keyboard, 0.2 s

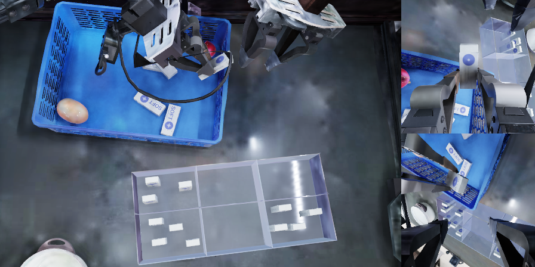R 106 524 244, -47 82 -32, 83 54 15, 47. L 35 573 258, 61 71 -36, 2 -47 -88, 19. Camera 729, 4 97 24, 100 -4 0

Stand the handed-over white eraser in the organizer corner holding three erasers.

R> d21 r2 w27 k9 e13 j3 L> d24 r12 w4 k3 q1 l4 x19
